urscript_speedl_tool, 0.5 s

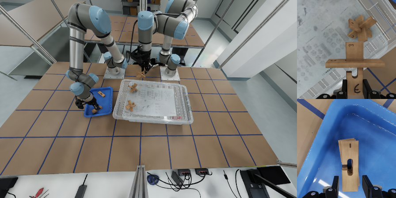R -444 774 336, 0 100 0, -61 0 79, 42. L -3 455 508, 0 100 0, -76 0 65, 28. Camera 819, 5 87 50, 100 -6 0

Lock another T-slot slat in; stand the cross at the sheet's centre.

speedl(in_tool([0.000, 0.000, 0.004, 0.00, 0.00, 0.00]), a=5) # right
rq_move(246) # right
speedl(in_tool([0.000, 0.000, 0.000, 0.00, 0.00, 0.00]), a=5) # left
rq_move(255) # left
